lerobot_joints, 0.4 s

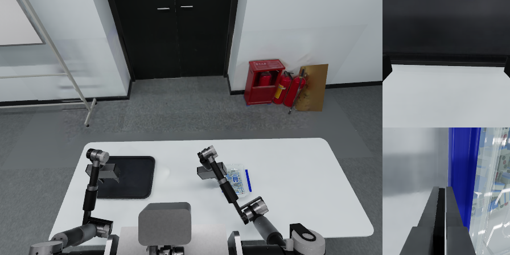R joints 135 -97 -116 -72 -8 125 19, 475 -216 78, -1 -38 -92, -1 -92 38, 0. L joints -110 -86 102 -112 -10 132 -16, 456 425 139, -3 1 -100, -2 -100 -1, 82. Camera -62 -64 1258, 63 0 -78, -2 -100 -2
{"right_j1.pos": 135.1, "right_j2.pos": -96.7, "right_j3.pos": -115.9, "right_j4.pos": -71.9, "right_j5.pos": -8.1, "right_j6.pos": 124.5, "right_j7.pos": 18.7, "right_grip.pos": 0, "left_j1.pos": -110.5, "left_j2.pos": -86.5, "left_j3.pos": 102.4, "left_j4.pos": -111.5, "left_j5.pos": -10.1, "left_j6.pos": 132.1, "left_j7.pos": -16.0, "left_grip.pos": 100}

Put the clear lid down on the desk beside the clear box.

{"right_j1.pos": 130.9, "right_j2.pos": -90.1, "right_j3.pos": -101.5, "right_j4.pos": -84.7, "right_j5.pos": 6.1, "right_j6.pos": 125.3, "right_j7.pos": 12.8, "right_grip.pos": 0, "left_j1.pos": -110.5, "left_j2.pos": -86.5, "left_j3.pos": 102.4, "left_j4.pos": -111.5, "left_j5.pos": -10.1, "left_j6.pos": 132.1, "left_j7.pos": -16.0, "left_grip.pos": 100}
